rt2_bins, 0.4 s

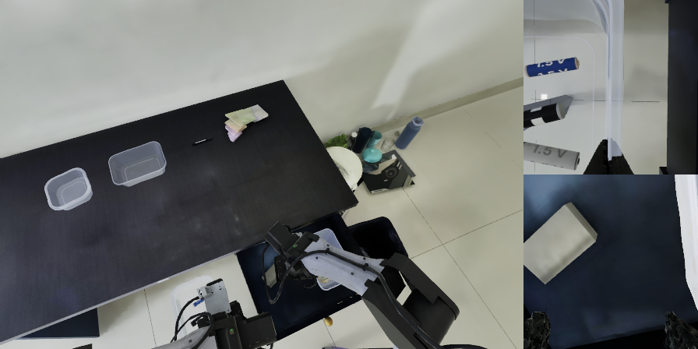R 237 -88 -37, 2 0 -100, 8 -100 0, 67. L 129 112 27, 37 17 -91, 35 -93 -3, 2. Camera 77 14 832, 49 -2 -87, -3 -100 1

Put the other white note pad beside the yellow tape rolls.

0 127 144 129 127 123 71 69 128 128 128 128 128 128 255
